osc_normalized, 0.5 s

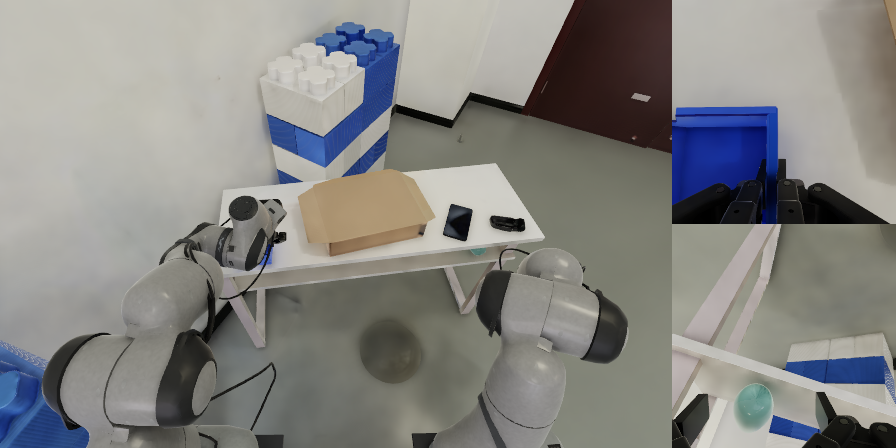R 540 -568 652, 76 10 -64, -33 91 -26, 88. L 597 238 810, 38 1 -93, 4 -100 0, 10. Camera -54 8 1706, 63 1 -78, -1 -100 -1

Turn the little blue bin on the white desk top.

[0.000, 0.000, 0.000, 0.000, 0.000, 0.000, -1.00, 0.003, 0.004, 0.012, 0.000, 0.000, 0.000, 1.00]
